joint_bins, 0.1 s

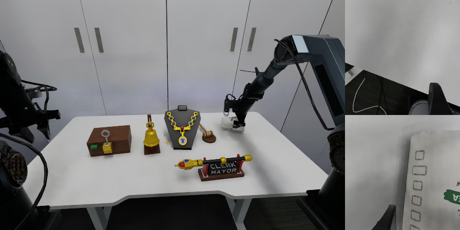R joints -5 141 -88 4 9 -84, 537 -339 80, 50 -3 -86, 84 -23 50, 91. L joints 22 79 -32 -1 30 1, 230 402 222, 24 10 -97, 38 -92 0, 33. Camera -175 34 505, 87 -5 -48, -6 -100 0

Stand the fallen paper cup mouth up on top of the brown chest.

128 134 122 128 128 128 234 128 128 128 128 128 128 87
